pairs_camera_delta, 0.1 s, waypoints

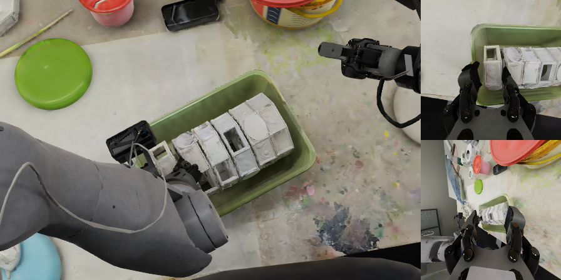R 187 -131 823, -70 -27 66, 68 4 74, 61. L -72 53 927, -15 -26 95, 87 -49 1, 45. Camera 1027, 0 -25 -97

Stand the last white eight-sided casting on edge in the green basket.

R: position x=+0 y=+0 z=+0 rotation rx=+0.1 ry=+0.0 rz=+0.0 grip=+1 | L: position x=+0 y=+1 z=+0 rotation rx=-0.2 ry=+0.1 rz=+0.0 grip=-2
